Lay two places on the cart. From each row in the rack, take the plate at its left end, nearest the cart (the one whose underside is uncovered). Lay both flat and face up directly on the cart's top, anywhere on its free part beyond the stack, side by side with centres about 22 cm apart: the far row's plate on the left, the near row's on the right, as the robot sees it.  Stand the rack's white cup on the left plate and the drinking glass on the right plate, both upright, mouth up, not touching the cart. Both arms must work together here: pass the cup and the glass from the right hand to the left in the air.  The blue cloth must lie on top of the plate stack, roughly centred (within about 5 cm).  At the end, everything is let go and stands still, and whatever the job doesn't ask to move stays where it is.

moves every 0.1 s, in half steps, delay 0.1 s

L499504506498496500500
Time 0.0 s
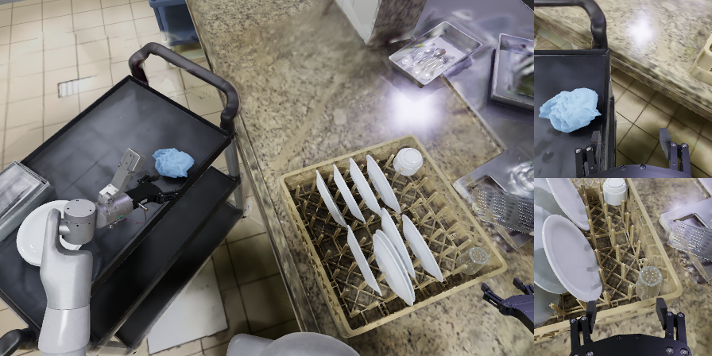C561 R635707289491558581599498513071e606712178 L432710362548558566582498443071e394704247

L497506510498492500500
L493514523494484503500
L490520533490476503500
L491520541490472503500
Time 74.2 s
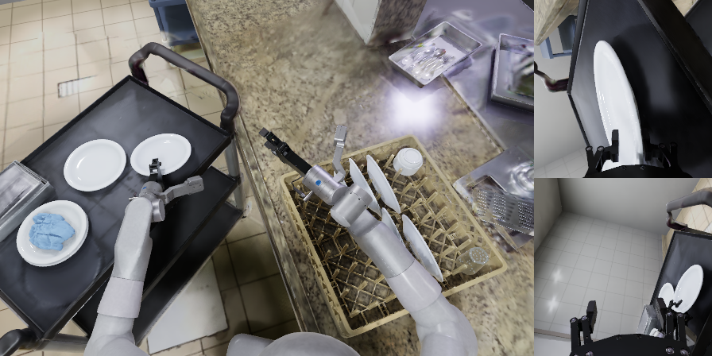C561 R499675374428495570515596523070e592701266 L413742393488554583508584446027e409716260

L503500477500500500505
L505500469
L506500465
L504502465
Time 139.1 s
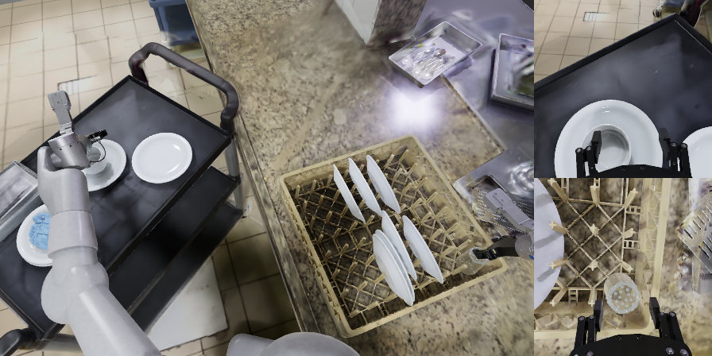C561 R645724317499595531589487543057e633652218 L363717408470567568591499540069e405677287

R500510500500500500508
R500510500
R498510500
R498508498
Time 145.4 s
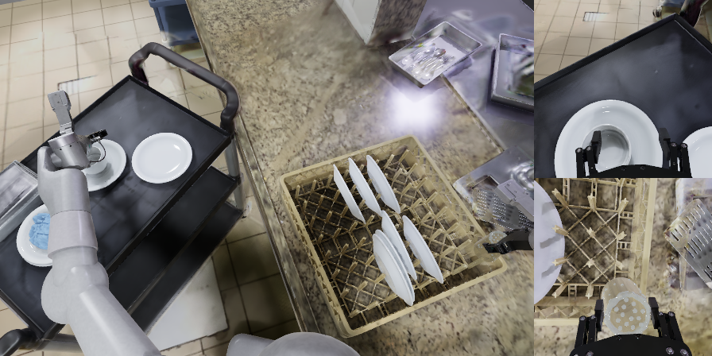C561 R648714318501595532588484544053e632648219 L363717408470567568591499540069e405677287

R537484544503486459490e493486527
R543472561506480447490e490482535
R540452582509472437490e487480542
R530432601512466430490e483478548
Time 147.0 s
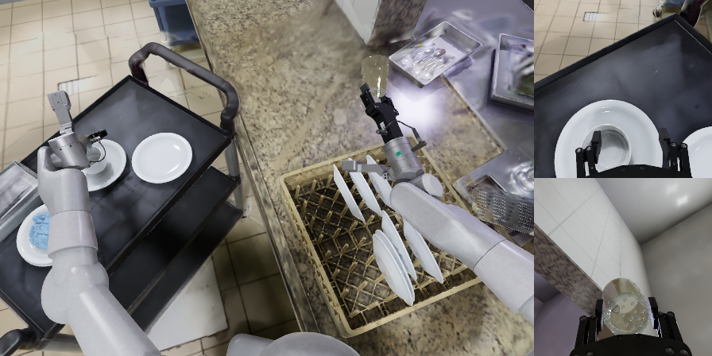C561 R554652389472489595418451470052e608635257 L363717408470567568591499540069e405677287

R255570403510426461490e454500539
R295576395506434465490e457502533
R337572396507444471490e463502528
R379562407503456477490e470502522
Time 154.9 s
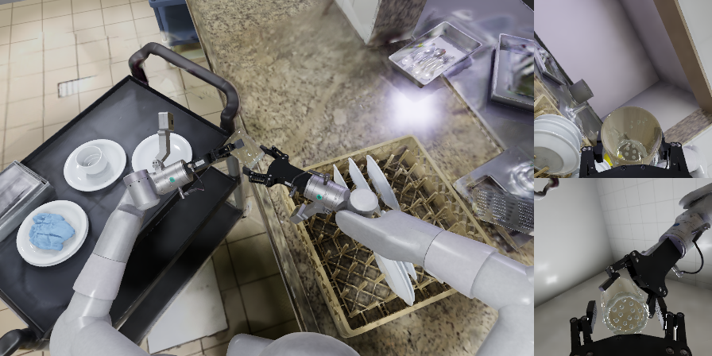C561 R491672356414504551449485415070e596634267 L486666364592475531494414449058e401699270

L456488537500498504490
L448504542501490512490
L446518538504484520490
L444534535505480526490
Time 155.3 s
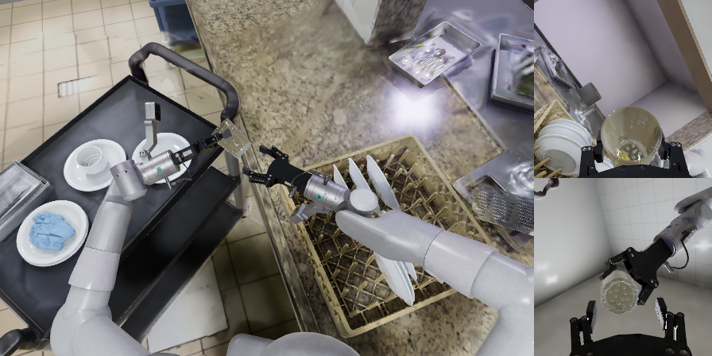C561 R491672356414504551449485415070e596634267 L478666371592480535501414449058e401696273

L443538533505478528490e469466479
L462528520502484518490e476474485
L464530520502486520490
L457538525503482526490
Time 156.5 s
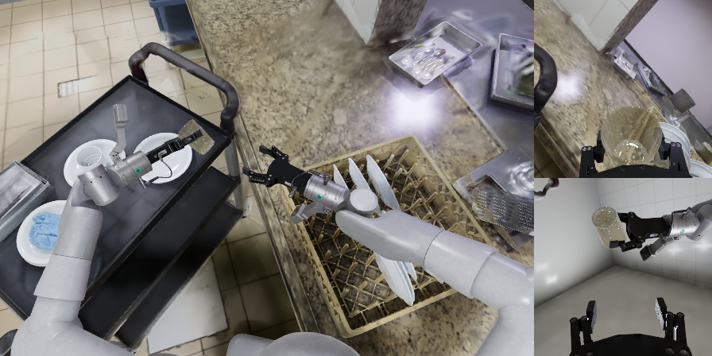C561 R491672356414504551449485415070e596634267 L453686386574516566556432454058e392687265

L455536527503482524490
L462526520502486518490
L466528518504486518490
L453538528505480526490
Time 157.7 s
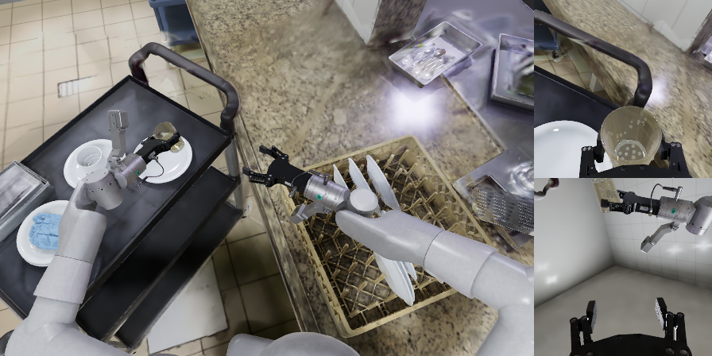C561 R491672356414504551449485415070e596634267 L429705400536535586591467476058e391686265

L455536527503482524490
L468528520502486516490
L468528520504486516490
L455536525505482524490
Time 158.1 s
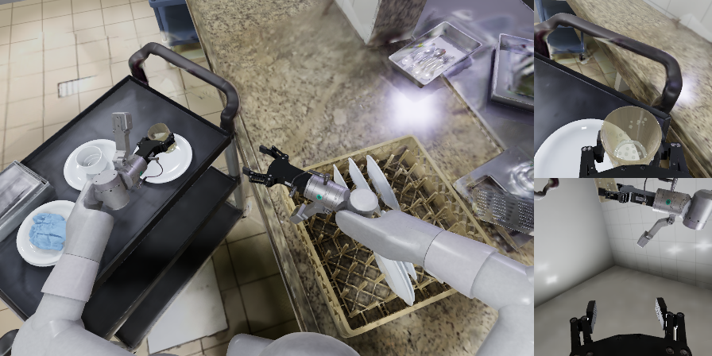C561 R491672356414504551449485415070e596634267 L421710404521538590597481485058e393688266

L472532517500488516490
L480530514501492512490
L470540518504488516490
L474558515501488512490
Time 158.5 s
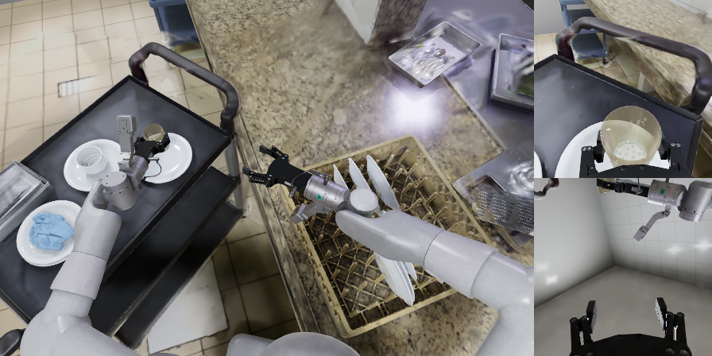C561 R491672356414504551449485415070e596634267 L415717408508537592600493494058e395691268

L485560510499492508490
L491538505498496504490
L496534500
L496532500
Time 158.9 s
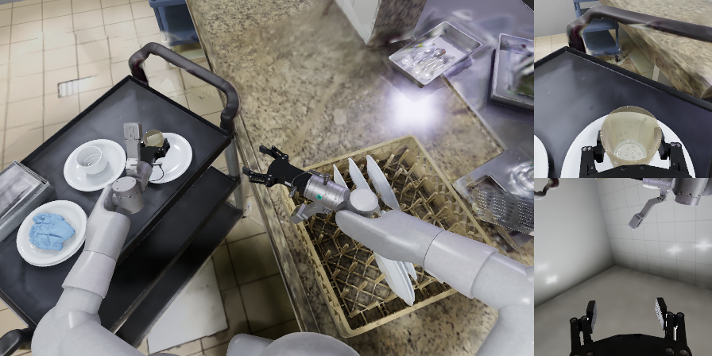C561 R491672356414504551449485415070e596634267 L412726409502537593600498499058e398694270

L500540500
L500530500
L500524500
L498520500
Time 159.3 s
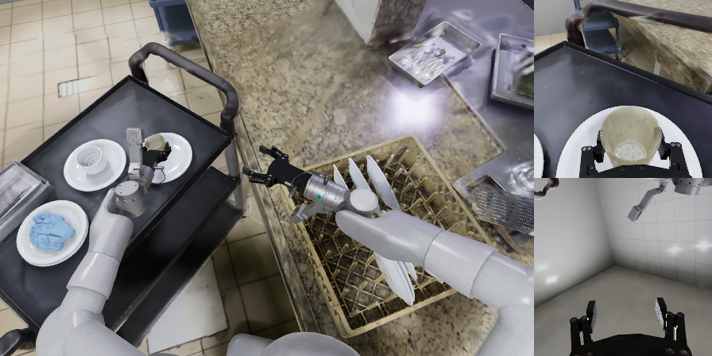C561 R491672356414504551449485415070e596634267 L412732410502537593600498499058e399696270

L500518500
L500516500
L500516500
L498518500
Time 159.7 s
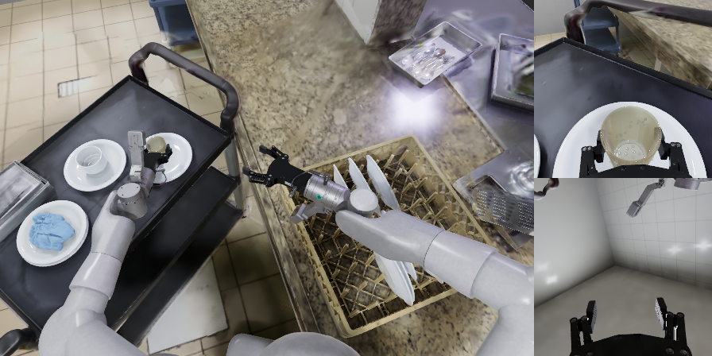C561 R491672356414504551449485415071e596634267 L412735410502537593600498499058e400697271

L500514500
L500508500
hold
hold
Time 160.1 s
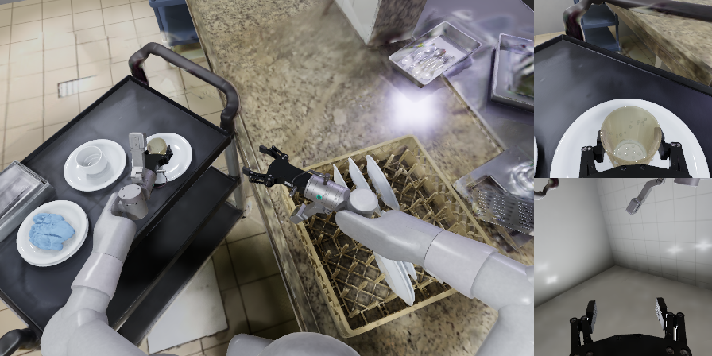C561 R491672356414504551449485415071e596634267 L412737410502538593600498499058e400698271

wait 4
L500500500500500502514
L500500500500500502513
L500500500500500500511
hold
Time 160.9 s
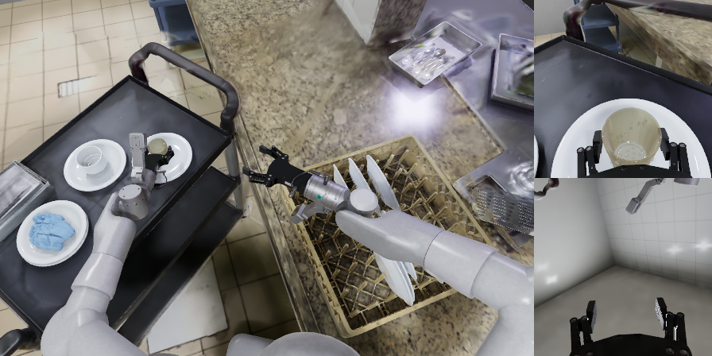C561 R491672356414504551449485415071e596634267 L412737410502537593600499498068e400698271

hold
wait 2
L499498492
L500494486
L495488470
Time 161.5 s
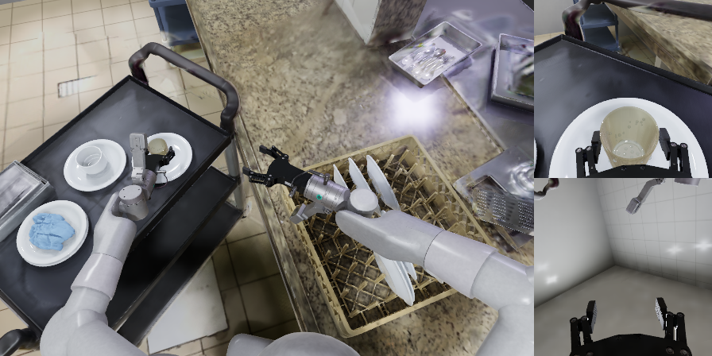C561 R491672356414504551449485415071e596634267 L412737409502538593600498498069e399697270

L495482458
L494472450
L496464450
L495446456
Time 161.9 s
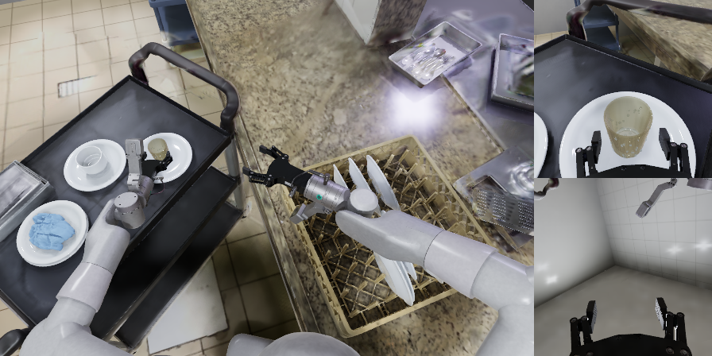C561 R491672356414504551449485415071e596634267 L412732401502538593600498499069e393693263

L498430464
L497428470
L497434474
L498464486
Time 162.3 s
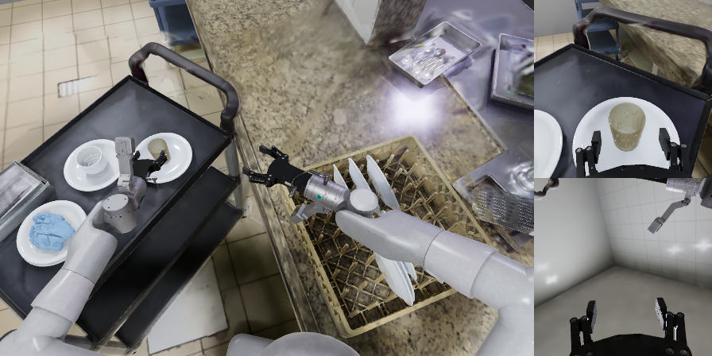C561 R491672356414504551449485415071e596634267 L412719394502538593600498499069e388683258

L500486496
hold
hold
hold
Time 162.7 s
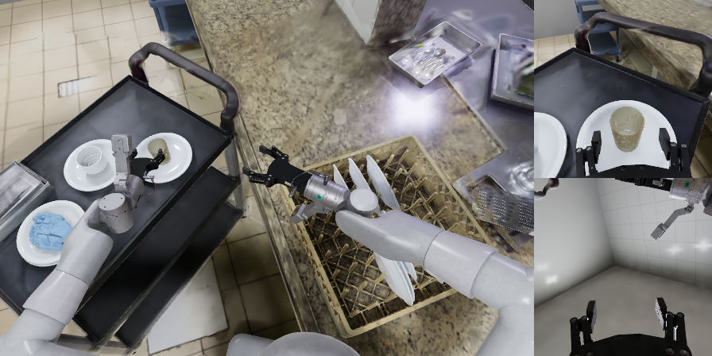C561 R491672356414504551449485415071e596634267 L411716393502537593600498498069e386680256

hold
hold
hold
hold
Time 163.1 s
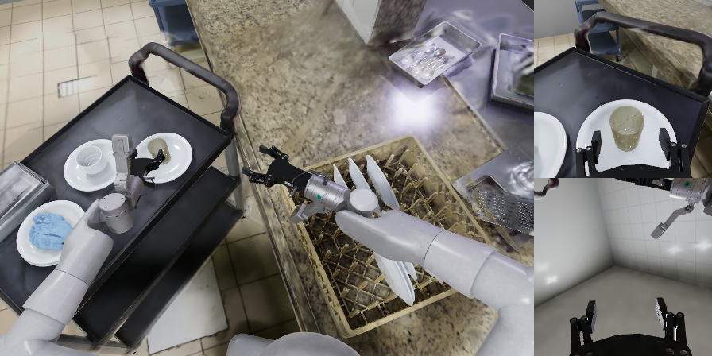C561 R491672356414504551449485415071e596634267 L412716393502538593600498498069e386680256

hold
hold
hold
hold
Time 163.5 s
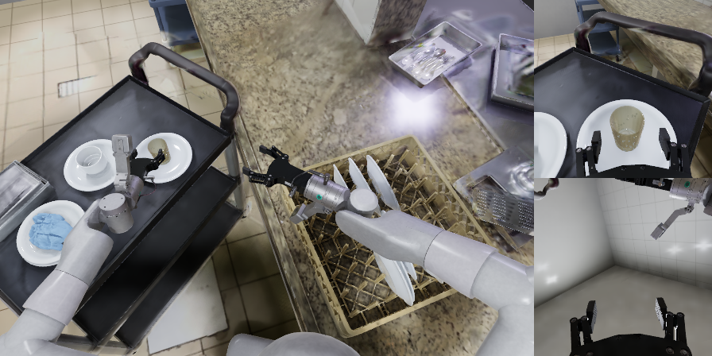C561 R491672356414504551449485415071e596634267 L411716393502538593600499498069e386680256

hold
hold
hold
hold
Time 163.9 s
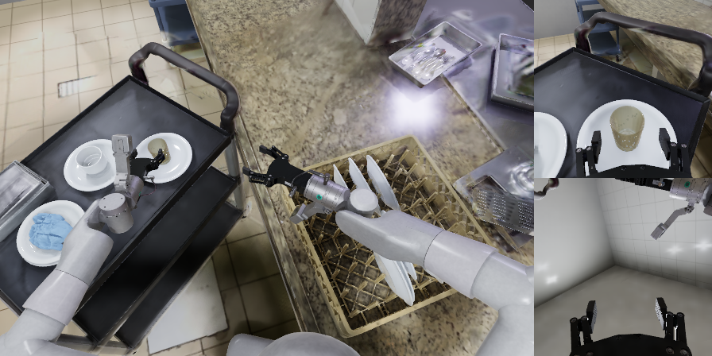C561 R491672356414504551449485415071e596634267 L411716393502538593600499498069e386680256

done
